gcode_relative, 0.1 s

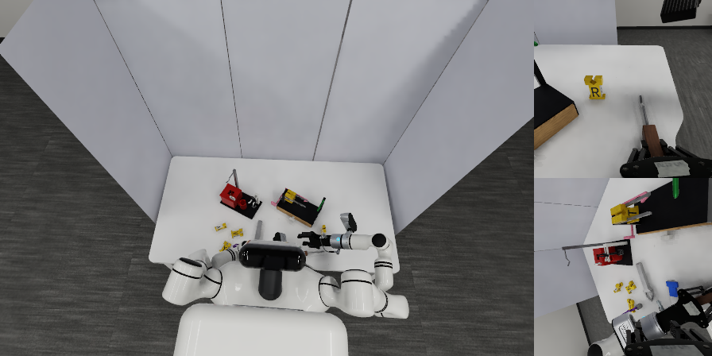R 251 -131 207, 16 81 -57, -34 -50 -80, 46. L 240 -130 21, 17 -77 -61, -98 -21 -1, 20. Camera -151 -2 1458, 48 3 -88, 7 -100 0

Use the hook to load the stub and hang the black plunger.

T1 G91 G1 X0.0 Y0.0 Z0.0 A0.0 B0.0 C0.0 S45.6
T2 G91 G1 X0.3 Y-0.4 Z0.2 A0.0 B0.0 C0.0 S8.8
